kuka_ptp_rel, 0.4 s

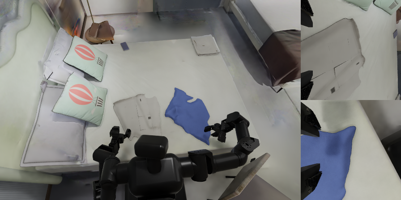R joints -27 -76 36 -63 65 -76 10, 307 -507 62, 5 33 -94, 45 83 32, 56. L joints 21 15 18 -161 46 80 17, 366 223 201, 79 -12 -60, -15 -99 1, 82. Camera -92 15 1394, 51 -3 -86, -8 -100 -2

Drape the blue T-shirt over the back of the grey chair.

R: PTP_REL {A1 -0.46, A2 0.00, A3 1.54, A4 -0.25, A5 2.29, A6 -0.01, A7 -0.96}
R: GRIP(54.9)
